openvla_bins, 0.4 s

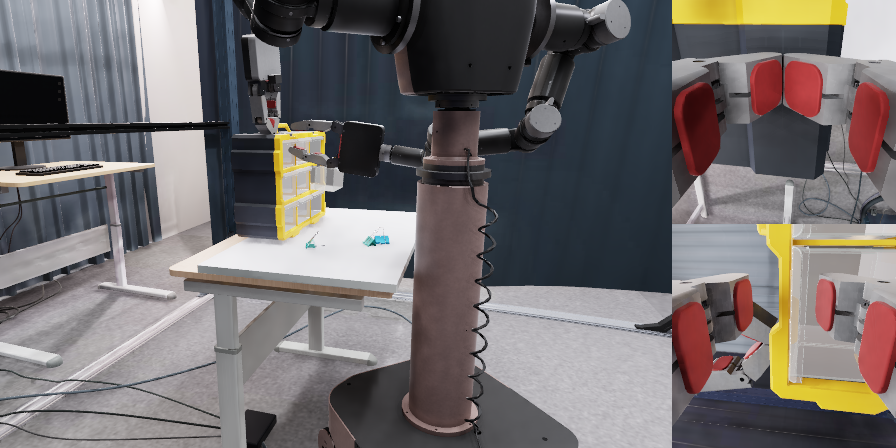R -123 -253 1331, -95 -20 25, -13 96 25, 54. L -192 -256 1291, 4 93 36, -33 35 -88, 4. Camera 355, 0 -97 -23

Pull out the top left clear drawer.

127 127 129 127 130 131 129 128 129 128 127 128 129 9
